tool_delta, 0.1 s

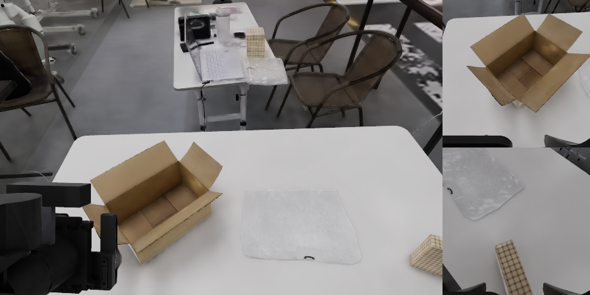R 488 531 241, -44 68 59, 69 -16 70, 74. L -217 437 192, 4 69 73, 100 0 -5, 74. Camera 655, -2 70 72, 100 3 0

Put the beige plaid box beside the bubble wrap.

R491493535502499501500 L500500500
